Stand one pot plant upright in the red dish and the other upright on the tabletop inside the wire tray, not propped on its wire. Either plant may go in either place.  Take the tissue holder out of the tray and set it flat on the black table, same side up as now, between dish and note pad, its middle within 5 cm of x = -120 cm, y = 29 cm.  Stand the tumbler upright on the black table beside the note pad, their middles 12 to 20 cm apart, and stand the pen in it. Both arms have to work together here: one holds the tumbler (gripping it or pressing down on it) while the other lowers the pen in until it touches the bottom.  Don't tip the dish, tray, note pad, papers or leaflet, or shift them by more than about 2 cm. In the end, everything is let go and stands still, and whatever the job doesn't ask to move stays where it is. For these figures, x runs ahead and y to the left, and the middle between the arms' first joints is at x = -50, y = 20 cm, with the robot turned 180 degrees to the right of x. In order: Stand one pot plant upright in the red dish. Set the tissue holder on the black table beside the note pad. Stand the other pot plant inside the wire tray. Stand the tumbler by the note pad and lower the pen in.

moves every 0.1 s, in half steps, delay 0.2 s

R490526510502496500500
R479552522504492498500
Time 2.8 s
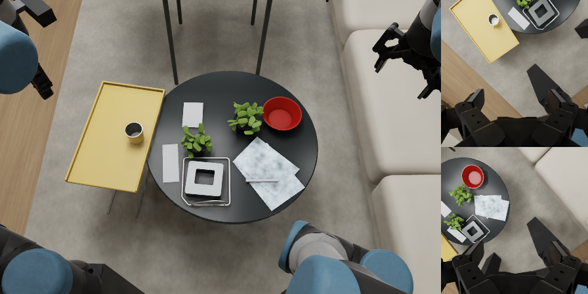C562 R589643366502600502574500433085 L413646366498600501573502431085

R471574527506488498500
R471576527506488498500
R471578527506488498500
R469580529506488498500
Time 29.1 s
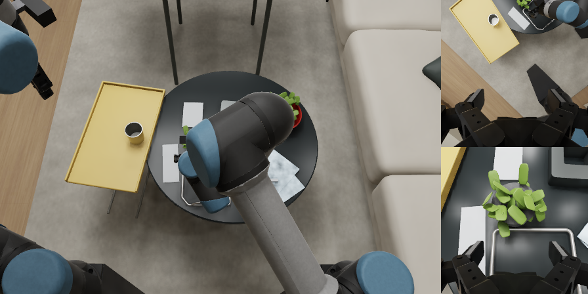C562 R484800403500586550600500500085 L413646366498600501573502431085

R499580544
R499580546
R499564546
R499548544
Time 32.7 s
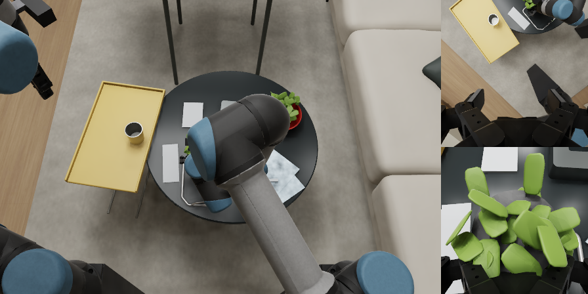C562 R490811401500587550600500500075 L413646366498600501573502431085

R513538446
R507544474
R500540498
R502532496
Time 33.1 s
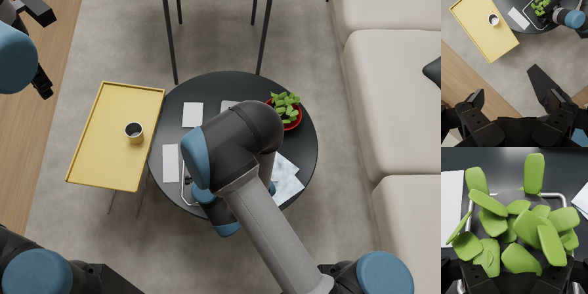C562 R493815389500587550600500500075 L413646366498600501573502431085

R502518496
R502512496
R502506498
R502506496
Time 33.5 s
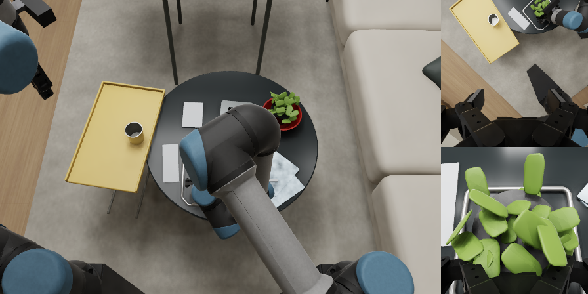C562 R493818389500587550600500500075 L413646366498600501573502431085

R502506496
R502506496
R502506496
R502506496
R502504498
hold
R500500500500500500514
R500500500500500500510
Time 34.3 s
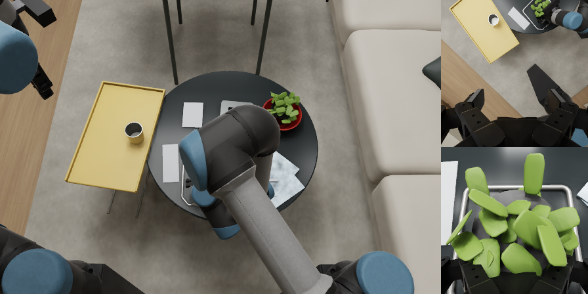C562 R493819389500587550600500500075 L413646366498600501573502431085

R500500500500500500510
R500500500500500500506
hold
hold
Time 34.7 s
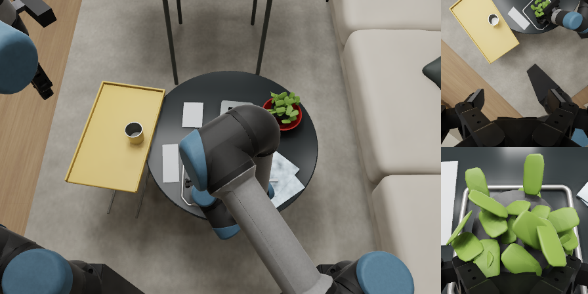C562 R493819389500587550600500500085 L413646366498600501573502431085

R500490490 L500528512502504496500
R500478480 L499556524504508490500
R499460466 L499578534506512486500
R499448462 L499578534504512486500
R497412454 L497588536504512486500
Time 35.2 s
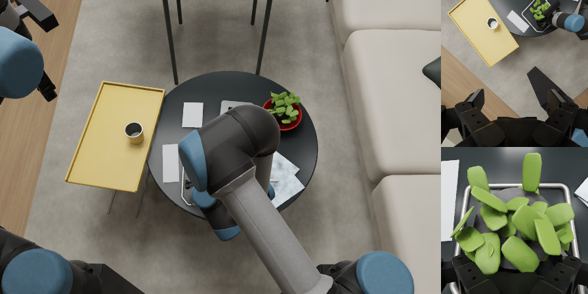C562 R494816385500587550600500500085 L413654370503600503570500429085

R497382452 L497596540506512484500
R501354448502506500500 L497620550508516480500
R507348448502512500500 L499636558509518476500
R536404481504548498487 L497650562509520474500
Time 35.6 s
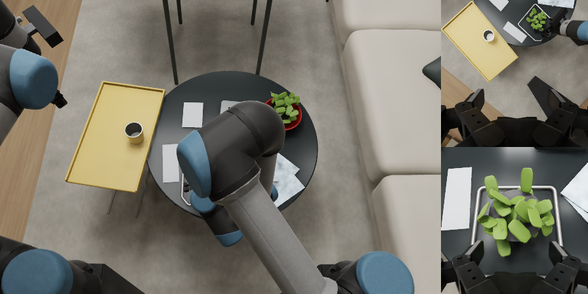C562 R494798377500587550600500500085 L413670377514599507564497423085

R562462513504578496487 L497650562511520474500
R581518540504602496477 L497652562511522476500
R579524542504600496489 L499652562511522476500
R577532546506600496479 L497652562509522474500
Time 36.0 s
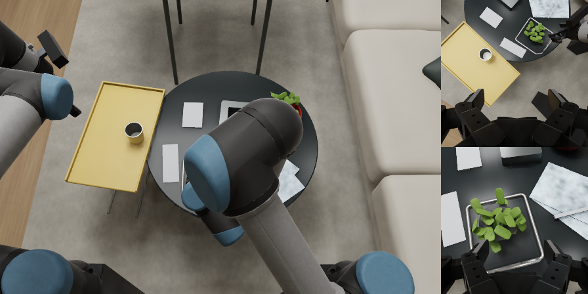C562 R503788376522586547592498460071 L412697389530595510552493415085

R577532546506600496489 L497652562509520474500
R579534544506602496478 L497652560509520474500
R579536542506602496489 L499652560509520476500
R569546536504588496483 L497652560511522474500
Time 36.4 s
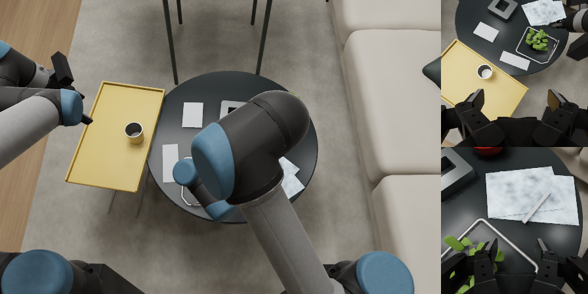C562 R517793384548584527551498414048 L412724400546588511539491408085

R559556531502576496492 L497650562511522474500
R536558519500544498492 L497650562511522474500
R520554510500524498500 L497648562509520474500
R506532500 L496650564511520474500
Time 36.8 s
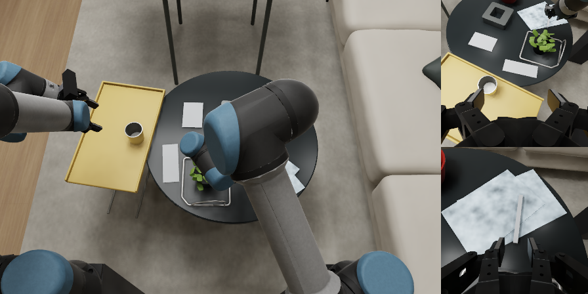C562 R528802390558582502504500400031 L412751411561579509525492403085

R502516500 L496648564511520474500
R500502500 L497632556511518478500
L497612546508516480500
L497592536506514484500
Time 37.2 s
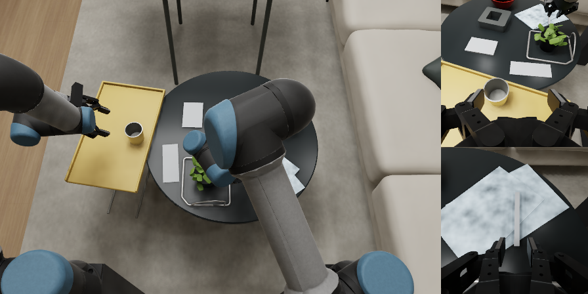C562 R528806390558582501502500400030 L412777423573568505511495401085

L497584534504512486500
L495580532504510488500
L495580532504510486500
L498552520504506490500
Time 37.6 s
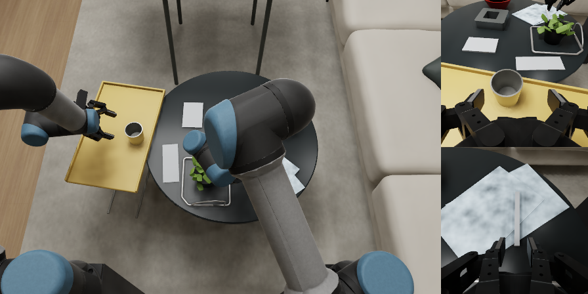C562 R528806390558582501502500400030 L411792429579561502503498400085

L500524508
hold
hold
hold
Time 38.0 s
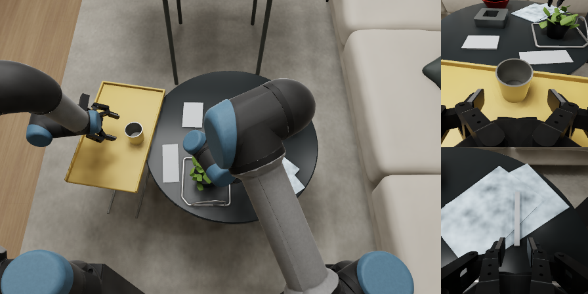C562 R528806390558582501502499400030 L411799432582557501501500400085

R510512500 L512512500
R520524498 L526520503
R530540499 L542532503
R534544499 L550534503
R530538499 L552536501
